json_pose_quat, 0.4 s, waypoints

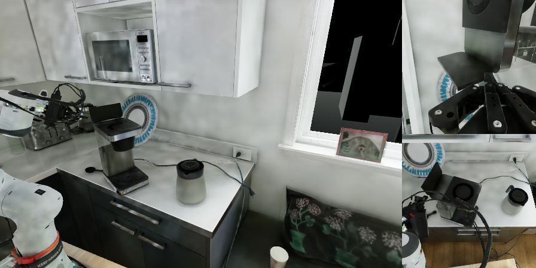R 454 229 380, 83 -35 -43, -40 16 -90, 0. Camera -283 -719 693, 86 36 -37, 38 -93 -1
{"arm": {"position": [0.454, 0.229, 0.380], "rotation": [0.292, -0.469, 0.704, -0.446], "gripper": 0.000}}

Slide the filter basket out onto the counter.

{"arm": {"position": [0.419, 0.157, 0.281], "rotation": [0.412, -0.361, 0.553, -0.628]}}
